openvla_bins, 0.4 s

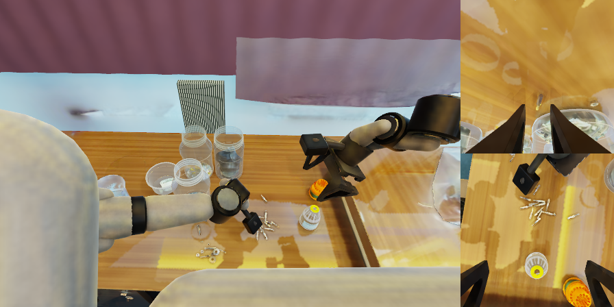R 196 64 528, -47 65 60, -10 -71 70, 89. L -27 162 690, -30 45 84, -67 53 -52, 22. Base. Camera 628, 0 -70 -71

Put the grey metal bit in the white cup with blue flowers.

128 128 128 128 128 128 253 124 126 133 131 127 128 62 128 128 128
